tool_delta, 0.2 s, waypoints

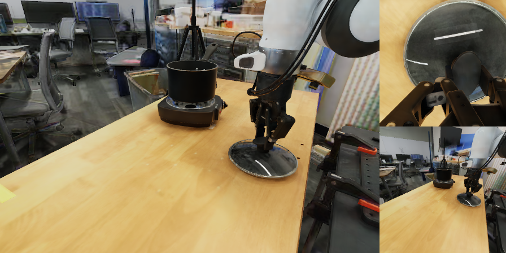R 185 275 467, 0 100 -1, 28 -1 -96, 37. Camera 331, 1 45 89, 100 -1 0

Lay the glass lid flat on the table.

R496496500501499501517
